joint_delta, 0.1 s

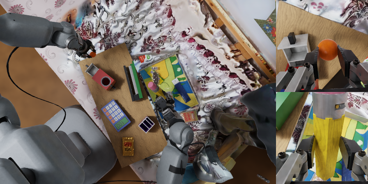R joints -11 45 -30 86 14 -18 -55, 547 -69 194, 23 60 -77, 97 -3 26, 36. L joints 104 42 -36 -109 122 -15 -28, 401 312 207, 11 -19 -98, 98 17 8, 27. Camera 438 -45 1390, 2 5 -100, 78 -63 -1

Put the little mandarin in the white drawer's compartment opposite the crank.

R500500500500500500500464 L473496520445488462514494
